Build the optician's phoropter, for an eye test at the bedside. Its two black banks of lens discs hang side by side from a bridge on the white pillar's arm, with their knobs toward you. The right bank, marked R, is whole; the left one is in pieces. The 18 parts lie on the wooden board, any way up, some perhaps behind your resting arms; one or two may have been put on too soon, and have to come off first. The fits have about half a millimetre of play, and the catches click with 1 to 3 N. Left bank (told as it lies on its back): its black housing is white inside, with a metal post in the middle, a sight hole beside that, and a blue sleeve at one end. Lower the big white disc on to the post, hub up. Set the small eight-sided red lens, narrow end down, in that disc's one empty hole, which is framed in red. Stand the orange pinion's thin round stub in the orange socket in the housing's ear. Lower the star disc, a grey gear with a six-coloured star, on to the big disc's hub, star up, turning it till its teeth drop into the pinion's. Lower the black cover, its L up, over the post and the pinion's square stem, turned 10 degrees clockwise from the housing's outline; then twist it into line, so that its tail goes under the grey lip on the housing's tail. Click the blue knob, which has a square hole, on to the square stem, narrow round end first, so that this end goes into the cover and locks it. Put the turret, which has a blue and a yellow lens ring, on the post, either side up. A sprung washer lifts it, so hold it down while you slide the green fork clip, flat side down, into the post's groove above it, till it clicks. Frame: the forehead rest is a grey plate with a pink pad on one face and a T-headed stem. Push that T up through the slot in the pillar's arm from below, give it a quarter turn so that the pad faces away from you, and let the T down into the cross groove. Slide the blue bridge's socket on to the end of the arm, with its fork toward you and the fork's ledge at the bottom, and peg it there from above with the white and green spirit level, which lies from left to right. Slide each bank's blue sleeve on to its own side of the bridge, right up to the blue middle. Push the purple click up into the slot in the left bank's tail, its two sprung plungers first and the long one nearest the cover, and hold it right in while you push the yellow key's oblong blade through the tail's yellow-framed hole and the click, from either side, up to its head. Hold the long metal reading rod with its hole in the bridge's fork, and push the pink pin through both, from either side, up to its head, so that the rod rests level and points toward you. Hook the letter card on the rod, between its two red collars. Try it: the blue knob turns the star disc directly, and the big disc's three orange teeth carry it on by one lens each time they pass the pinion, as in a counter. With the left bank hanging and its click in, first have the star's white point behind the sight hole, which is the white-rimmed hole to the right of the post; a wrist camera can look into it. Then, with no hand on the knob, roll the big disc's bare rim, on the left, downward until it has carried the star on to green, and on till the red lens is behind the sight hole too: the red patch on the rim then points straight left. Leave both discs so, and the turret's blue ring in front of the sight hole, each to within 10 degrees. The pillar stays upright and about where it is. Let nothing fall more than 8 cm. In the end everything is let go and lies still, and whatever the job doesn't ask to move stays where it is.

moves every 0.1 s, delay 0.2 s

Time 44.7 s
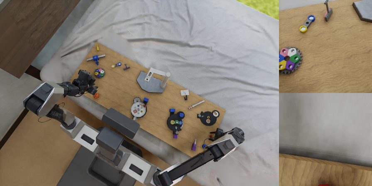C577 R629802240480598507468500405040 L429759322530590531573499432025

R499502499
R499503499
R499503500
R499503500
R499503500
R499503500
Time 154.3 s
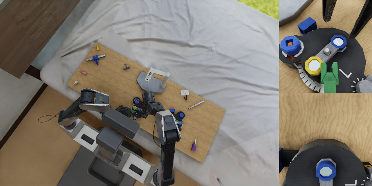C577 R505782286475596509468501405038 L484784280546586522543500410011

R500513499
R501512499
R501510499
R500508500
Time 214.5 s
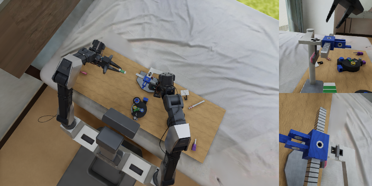C577 R525724318484581557529449581033 L474731339588534466465497406014

L520494498498506494490
L508499499499503498490
hold
hold
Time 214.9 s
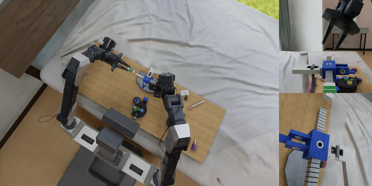C577 R525724318484581557529449581033 L485726339587521455454499411014

hold
L500498500
hold
hold
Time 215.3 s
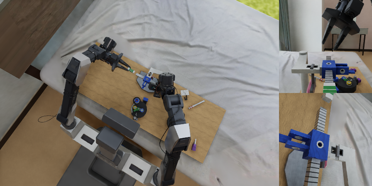C577 R525724318484581557529449581033 L485727339587521455454499411014

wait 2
L506492497
L512485493501499499490
L520476487502500497490
L524470483501500495490
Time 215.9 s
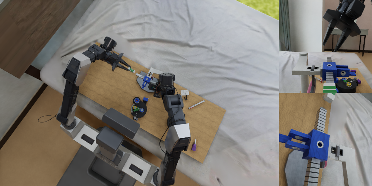C577 R525724318484581557529449581033 L487726339587520455455498411014

L528473481500501493490
L529481479500501492490
L520490484500501495490
L518500486498501495490
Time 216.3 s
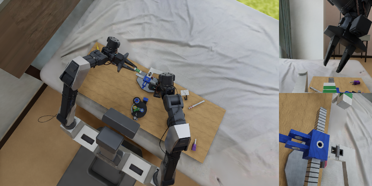C577 R525724318484581557529449581033 L497716334589514456456499410014

L518504489497500495490
L518509488498501496490
L514510490497501498490
L510510493497501498490
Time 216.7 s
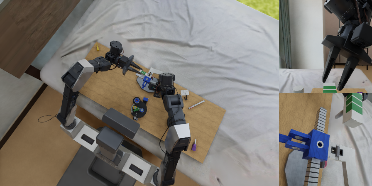C577 R525724318484581557529449581033 L504714329589506455455501411014

L508510495
L507511496498500499490
L506509496
L505509496499500499490
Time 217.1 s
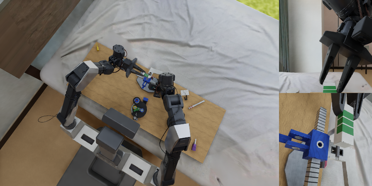C577 R525724318484581557529449581033 L508717327589502454454500411014

L504509497
L502510499
L501509499
L501505500
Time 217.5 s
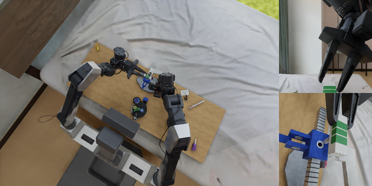C577 R525724318484581557529449581033 L509719326589500454454501411014

L500503500
hold
hold
L500502500499500500490
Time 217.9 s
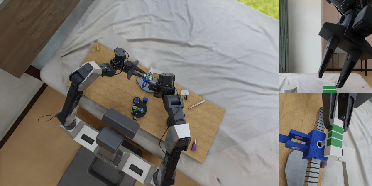C577 R525724318484581557529449581033 L509721326589500454454500411014

L499503501
L499504501500500499490
L499505501
L499505501
L499505501
